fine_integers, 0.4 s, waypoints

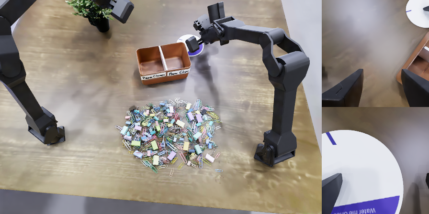R 520 -141 20, 53 34 -77, 62 -78 8, 86. L 404 167 248, 43 -31 -85, -59 -81 0, 38. Camera -108 -23 678, 37 4 -93, 9 -100 0
51968,-14131,2024,-26541,-9767,-9843,8600,40389,16727,24754,27275,-8808,7812,3784

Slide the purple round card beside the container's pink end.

50477,-16140,1757,-26657,-9547,-9881,8600,40384,16723,24740,27282,-8810,7787,3862
